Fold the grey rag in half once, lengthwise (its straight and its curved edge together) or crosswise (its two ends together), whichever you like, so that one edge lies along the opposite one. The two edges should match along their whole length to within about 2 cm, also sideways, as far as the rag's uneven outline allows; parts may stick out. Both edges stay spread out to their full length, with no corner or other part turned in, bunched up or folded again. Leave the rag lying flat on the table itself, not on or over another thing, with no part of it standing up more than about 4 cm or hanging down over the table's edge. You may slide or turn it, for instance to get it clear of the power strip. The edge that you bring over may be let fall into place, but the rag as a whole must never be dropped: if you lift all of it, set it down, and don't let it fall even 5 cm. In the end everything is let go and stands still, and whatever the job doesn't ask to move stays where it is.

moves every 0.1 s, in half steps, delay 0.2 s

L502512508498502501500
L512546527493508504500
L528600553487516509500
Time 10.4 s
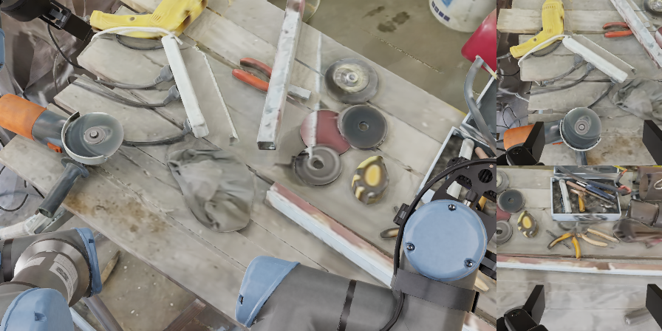C559 R565730360528587540582500443088 L426734459527589536581500441088

L550656569481526515500
L573706565476532519500
L594742545475536525500
L607766513474540527500
L608768477477540530500
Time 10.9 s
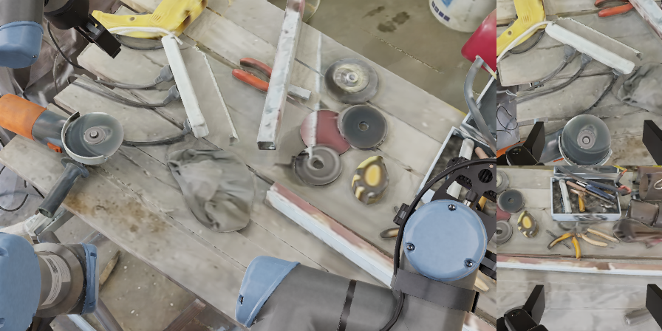C559 R565730360528587540582500443088 L438768471521596519568499427088

L596752447479540529500
L577718427485534526500
L551670430489528522500
L529606448494518514500
L512548476497508506500
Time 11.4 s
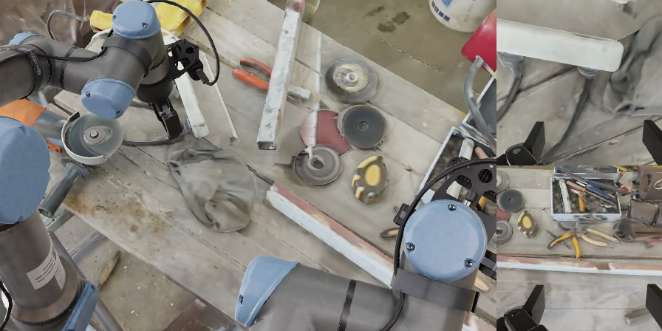C559 R565730360528587540582500443088 L458823460502600500543500410088

L503512494
hold
hold
hold
L498502501500500500460
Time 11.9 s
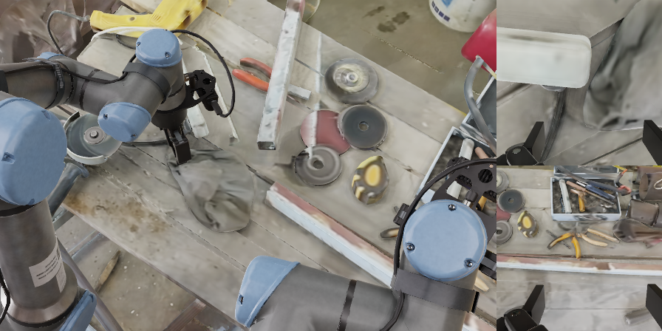C559 R565730360528587540582500443088 L459827458500600499541499409088

L498504501500500500460
L499506498500500500460
L499506498500500500460
L499506498502500499475
L500506500502500499483
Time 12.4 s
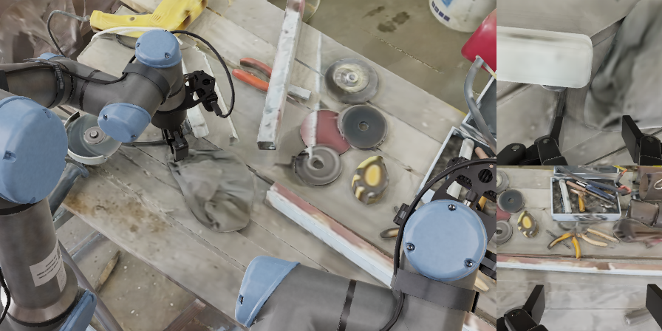C559 R565730360528587540582500443088 L459828458500600499542499409047

L499506498
L500504500
L501506497
L502506499
L502506499
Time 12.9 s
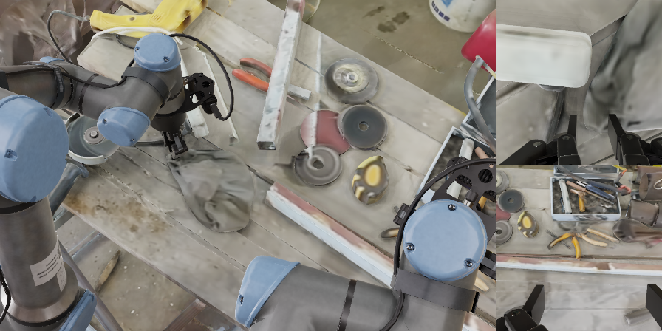C559 R565730360528587540582500443088 L459829458500600500542500409031

L500504500
L499506498
L499506498
L499506498
L500506500
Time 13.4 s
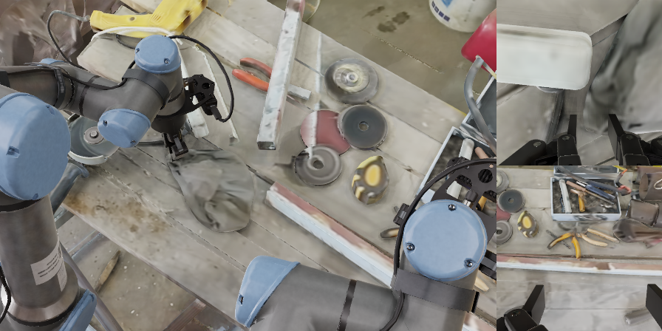C559 R565730360528587540582500443088 L459830458500600500542500409031

L500506500
L502506499
L502504499
L502506499
L500506500
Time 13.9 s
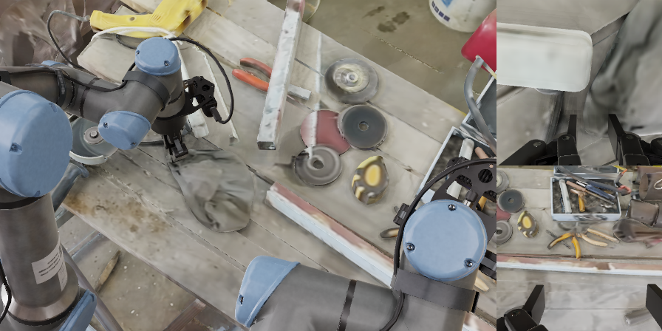C559 R565730360528587540582500443088 L459832458500600500542500409031

L500506500
L500506500
L500506500
L499506498
L500500500
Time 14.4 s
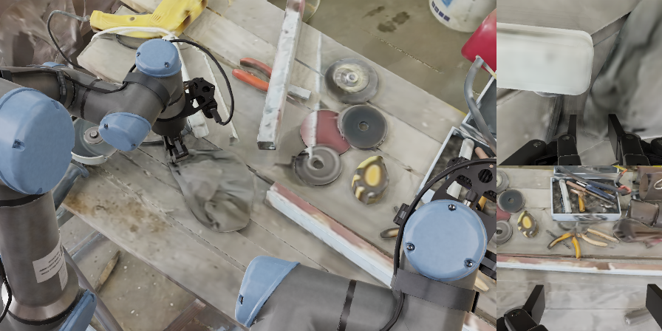C559 R565730360528587540582500443088 L459833458500600500542500409031

hold
hold
L500496500
L500494500
L500492500
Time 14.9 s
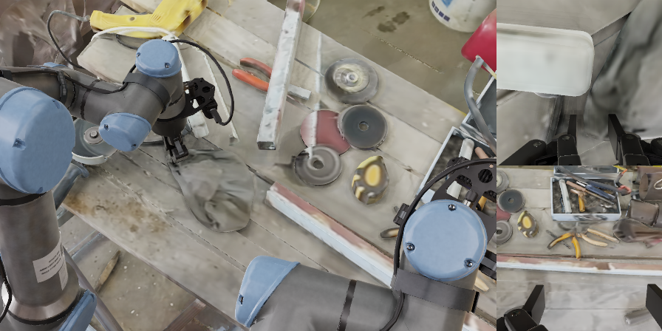C559 R565730360528587540582500443088 L459833458500600500542500409031

L501494502
L502496504502500499470
L502498504502500499470
L501498502502500499470
L500498500500500500486
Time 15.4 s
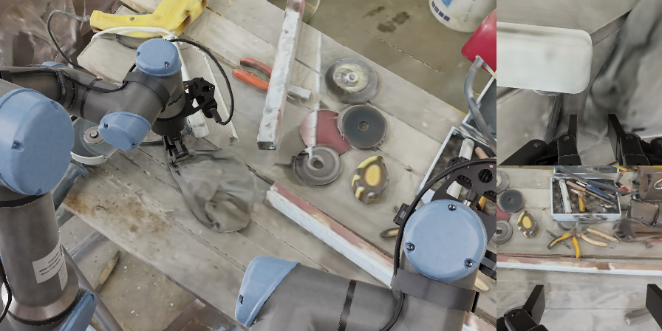C559 R565730360528587540582500443088 L459832458501600501542500409012

L500500500500500500492
L500500500500500500492
L501500502500500500492
hold
hold
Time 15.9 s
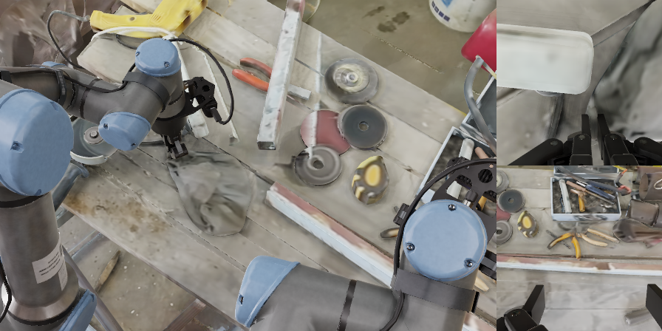C559 R565730360528587540582500443088 L459832458501600501542500409009

hold
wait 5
L501474493514500509492
L502448487528502515492
L507426476540502520492
L508428473539500518492
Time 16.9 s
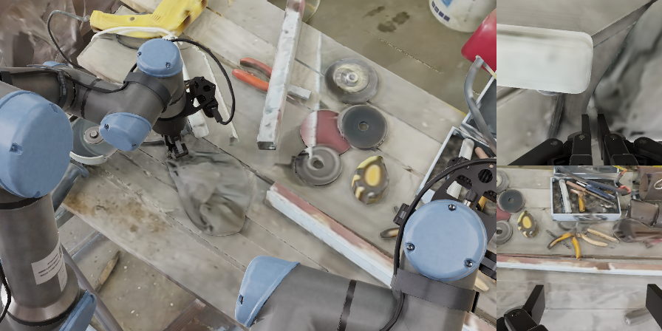C559 R565730360528587540582500443088 L459826457495599511541512410009

L513432464539500518492
L515436460541500517492
L518444449542500519492
L521448446542500519492
L518466452531500515492
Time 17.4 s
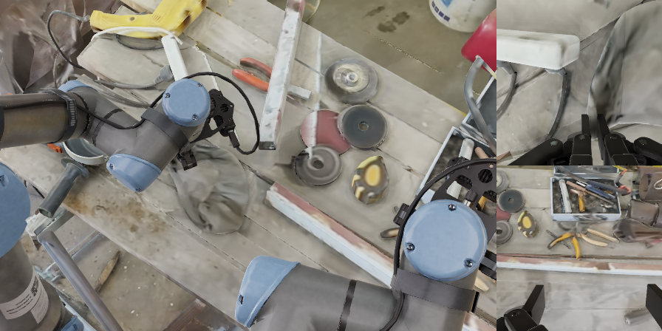C559 R565730360528587540582500443088 L463812448481589541537545419009

L513478461524500510492
L509490470517500507492
L509490470518500508492
L509492475515500508492
L508494473515500508492
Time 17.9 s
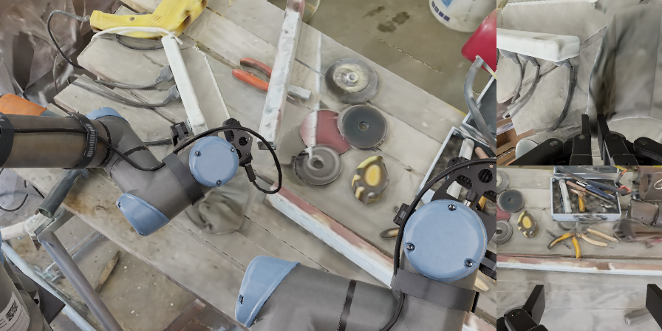C559 R565730360528587540582500443088 L466807441475579556533561428009

L511494474515500508492
L512496471518500508492
L512496471518500508492
L510496476514500506492
L510498476513500507492
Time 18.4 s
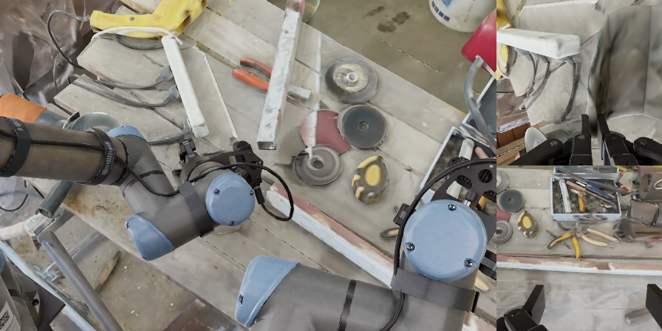C559 R565730360528587540582500443088 L468806435470570565529572437009

L510502476515500508492
L512506471518500508492
L514504470518500508492
L510502481512500505492
L508504482512502505492
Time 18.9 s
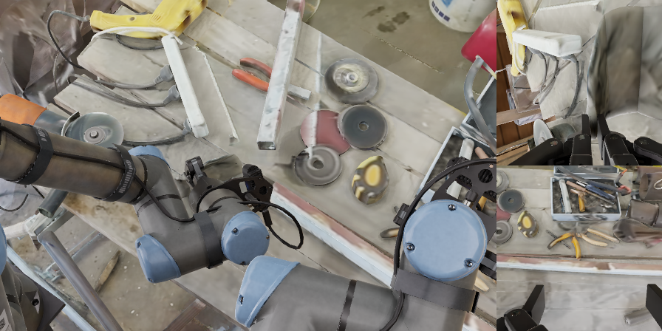C559 R565730360528587540582500443088 L471807429466559573525580446009

L508508480512500505492
L512512471515500508492
L512510476514500506492
L510514476513502507492
L510516476512500505492
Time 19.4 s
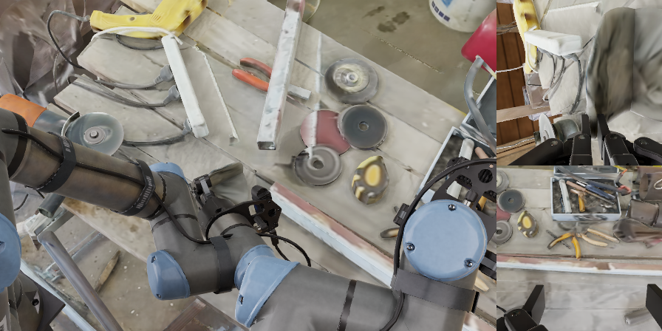C559 R565730360528587540582500443088 L473808424464550579521587454009

L512518476512500505492
L509516479511500503492
L508518480506500503492
L508520480
L509522479503500501492
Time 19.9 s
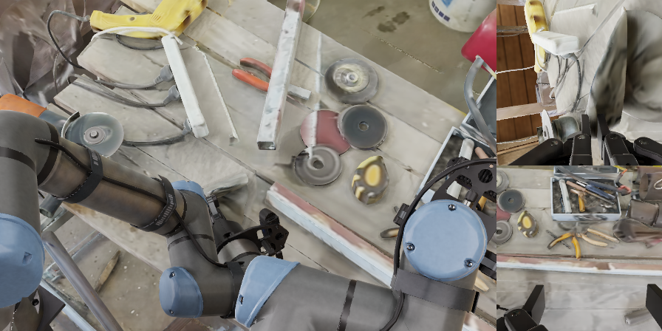C559 R565730360528587540582500443088 L475813419462542582517591462009

L510520481
L507512487
L505510488
L504512486
L508516485
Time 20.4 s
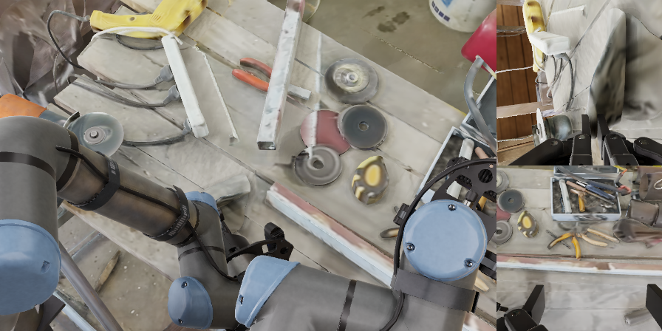C559 R565730360528587540582500443088 L477816415462541583517591463009

L506514486
L505512488
L505510488
L504508491
L502506492
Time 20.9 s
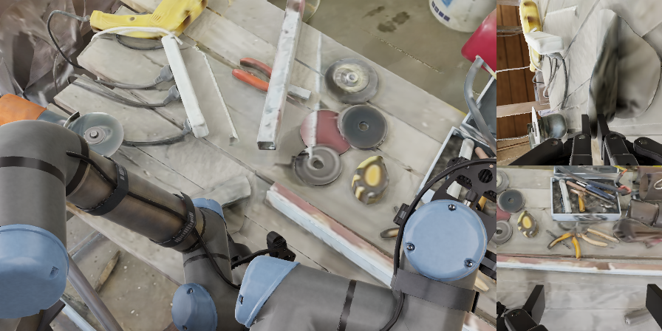C559 R565730360528587540582500443088 L478819413462541583517591463009

L502504492
L504506491
L504506491
L502506492
L502504492
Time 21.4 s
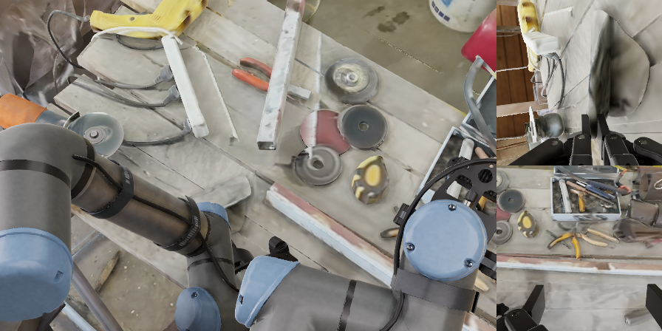C559 R565730360528587540582500443088 L479820411462541583517591463009

L503504494
L502502495
L502502495
L502502495
L502504495
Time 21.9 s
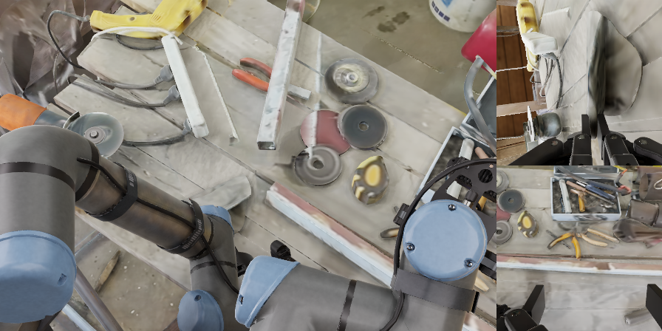C559 R565730360528587540582500443088 L479821410462541583517591463009

L502504495
L502504495
L502502495
L502502495
L501502497
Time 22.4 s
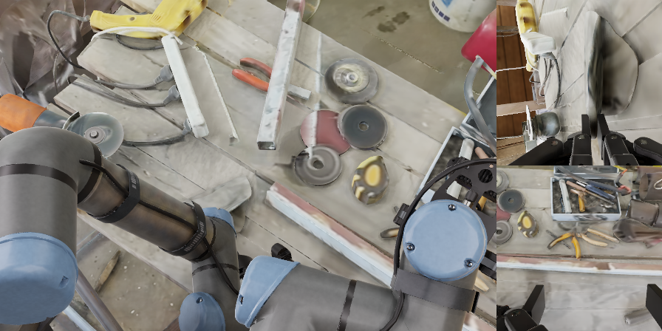C559 R565730360528587540582500443088 L480821409462541583517591463009

L503500496501500502527
L503498496501500502527
L503498496501500502527
L499498498500502500516
hold
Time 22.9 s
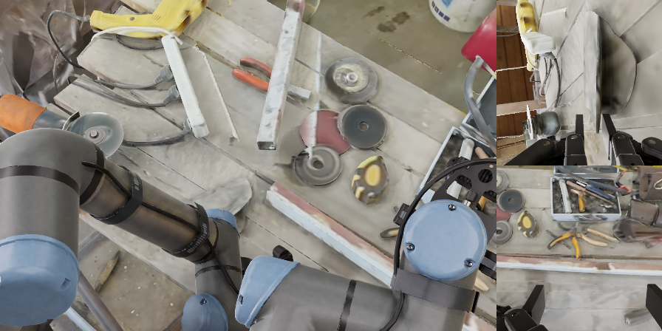C559 R565730360528587540582500443088 L480821408462541583517591463034

hold
hold
hold
hold
hold
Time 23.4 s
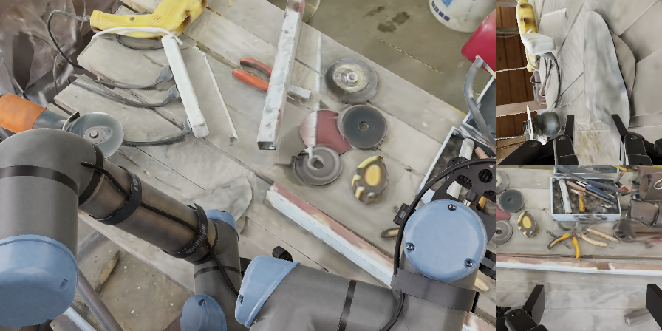C559 R565730360528587540582500443088 L480821408462541583516591463036

L502496492
L508492485
L513486477497498499500
L514484475496498497500
L513484473494498497500
L511486474
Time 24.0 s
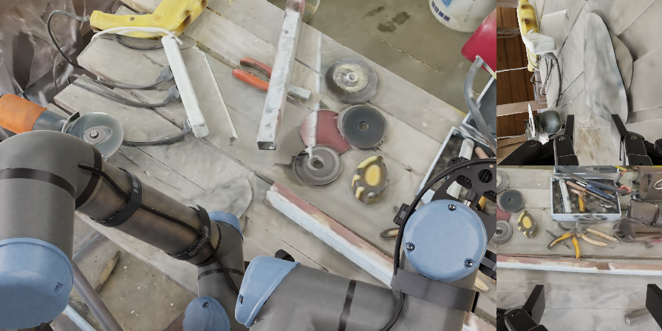C559 R565730360528587540582500443088 L482819404462542582517591462036

L519472463486500494540
L523460449478500489540
L527438445466500484540
L522432452466500484539
L517428468466500484527
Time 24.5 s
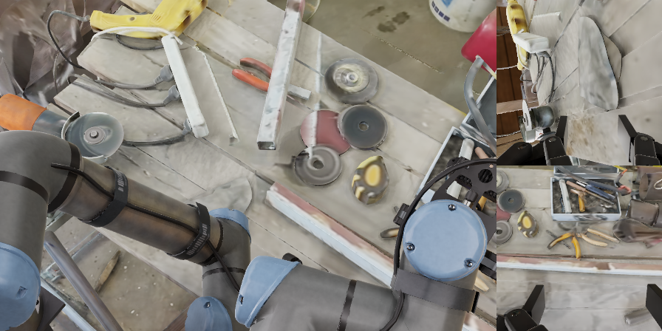C559 R565730360528587540582500443088 L486812395465554576522584451061

L511434478469500485514
L506458490481500490500
L504480495491500496500
hold
hold
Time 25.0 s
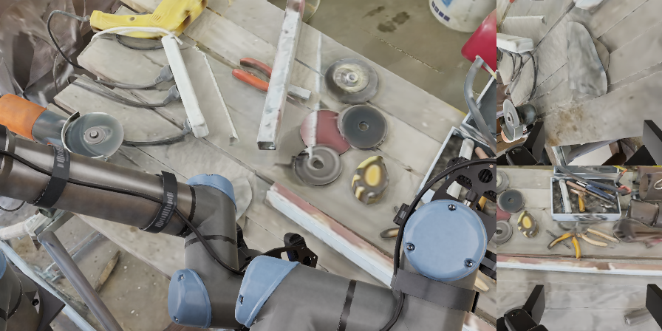C559 R565730360528587540582500443088 L488800390471571564529571436088

hold
hold
hold
hold
hold
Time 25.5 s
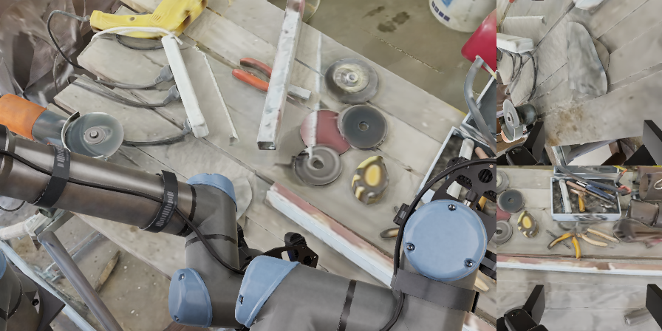C559 R565730360528587540582500443088 L488800390471571564529571435088

hold
hold
hold
hold
hold
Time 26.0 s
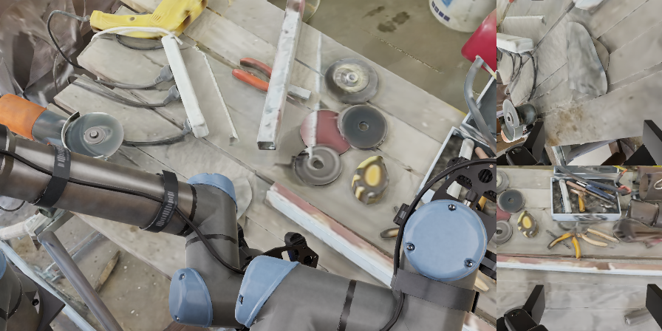C559 R565730360528587540582500443088 L488800390471571564529571435088

hold
hold
hold
hold
hold
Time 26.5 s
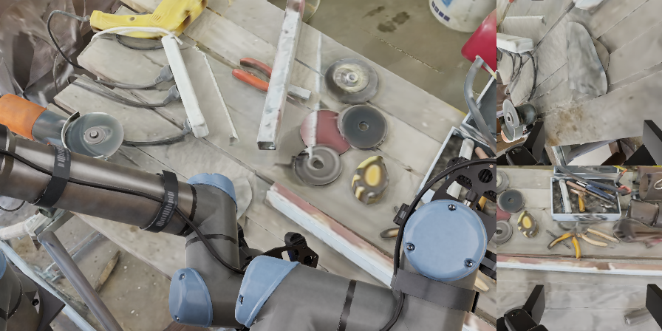C559 R565730360528587540582500443088 L488800390471571564529571435088

done
